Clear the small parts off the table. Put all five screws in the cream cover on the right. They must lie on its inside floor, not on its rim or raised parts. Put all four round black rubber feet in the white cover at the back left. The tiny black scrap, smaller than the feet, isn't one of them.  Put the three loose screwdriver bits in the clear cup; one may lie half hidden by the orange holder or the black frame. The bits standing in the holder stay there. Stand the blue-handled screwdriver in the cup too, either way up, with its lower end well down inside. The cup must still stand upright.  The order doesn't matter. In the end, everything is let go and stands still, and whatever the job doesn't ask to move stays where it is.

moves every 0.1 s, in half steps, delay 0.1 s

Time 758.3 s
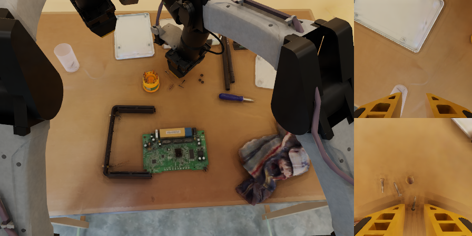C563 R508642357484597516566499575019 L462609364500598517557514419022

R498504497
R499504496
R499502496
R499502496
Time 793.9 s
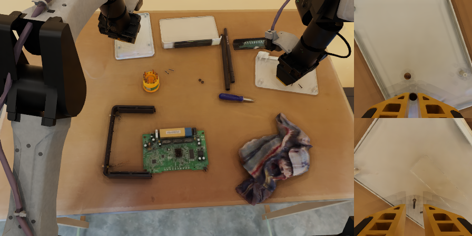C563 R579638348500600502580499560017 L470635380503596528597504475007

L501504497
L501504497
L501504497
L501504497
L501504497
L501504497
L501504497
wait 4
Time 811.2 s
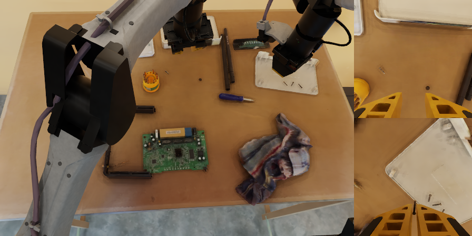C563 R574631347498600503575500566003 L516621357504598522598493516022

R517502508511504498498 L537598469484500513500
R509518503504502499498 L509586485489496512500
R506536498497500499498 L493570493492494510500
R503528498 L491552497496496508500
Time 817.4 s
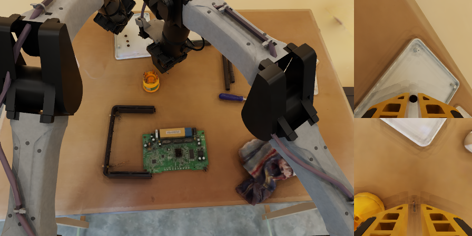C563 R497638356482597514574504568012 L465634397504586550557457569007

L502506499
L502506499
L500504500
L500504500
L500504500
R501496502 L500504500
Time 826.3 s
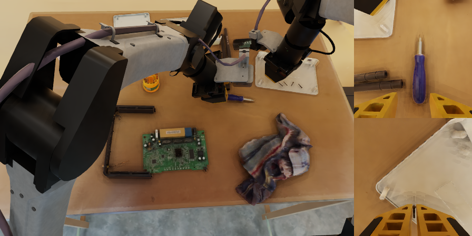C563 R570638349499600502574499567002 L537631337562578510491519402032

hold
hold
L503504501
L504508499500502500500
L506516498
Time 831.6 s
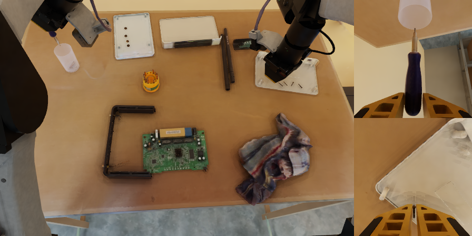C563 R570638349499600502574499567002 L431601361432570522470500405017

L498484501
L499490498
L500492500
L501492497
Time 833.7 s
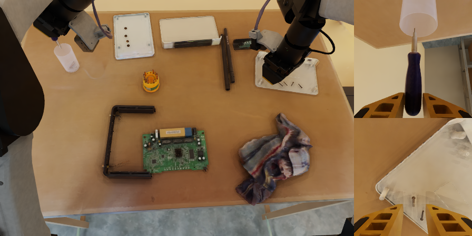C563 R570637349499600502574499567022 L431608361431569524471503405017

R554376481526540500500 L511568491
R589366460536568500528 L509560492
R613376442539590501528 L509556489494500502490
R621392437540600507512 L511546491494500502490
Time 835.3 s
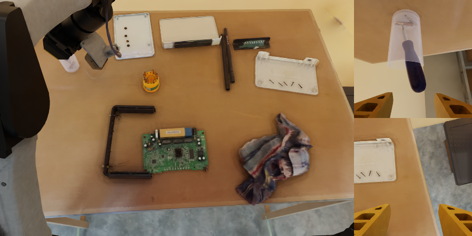C563 R609604334511592536598496480050 L436614356431570520470497405041

R498494497 L543418503512498499500
R499494498 L533430507513496498500
L525444505512496499500
L513466508509496499500
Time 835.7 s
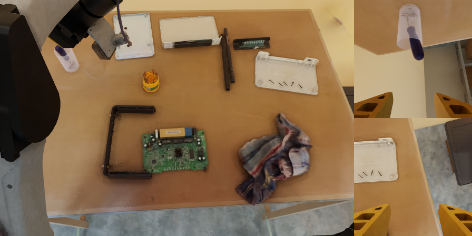C563 R608603334511592538598497479050 L443603356431569522469500405041

L506484508506498498500
L501496509
L500498507
L499498506
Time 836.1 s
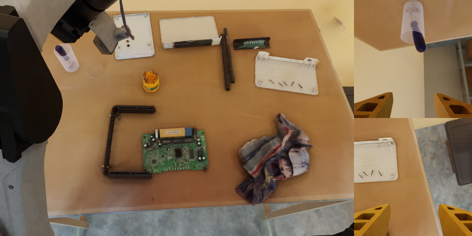C563 R608604334511592538598497479050 L443601356431569522470501405041

L501498504
L499498506
L499498503
hold
hold
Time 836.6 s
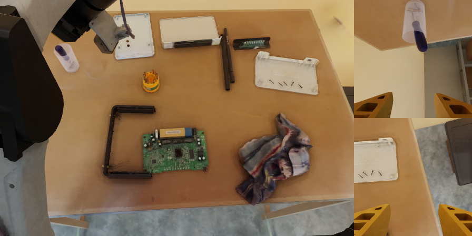C563 R608604334511592538598497479050 L443601356432569523470502405041

hold
hold
hold
hold
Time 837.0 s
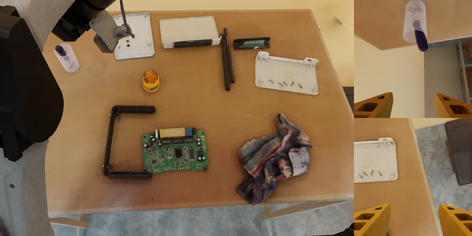C563 R608604334511592538598497479050 L443601357432569523470502405041

hold
hold
hold
hold
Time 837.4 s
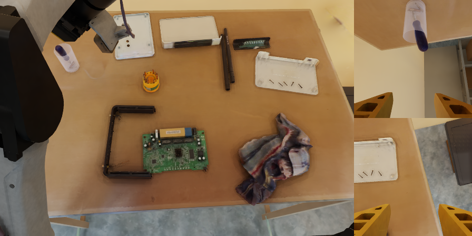C563 R608604334511592538598497479050 L443601357432569523470502405041

hold
hold
hold
hold
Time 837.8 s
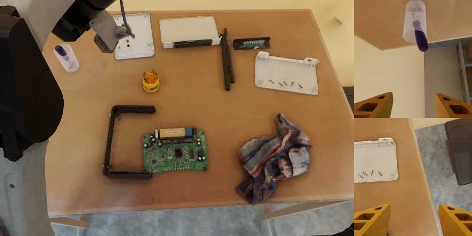C563 R608604334511592538598497479050 L443601357432569523470502405041

done
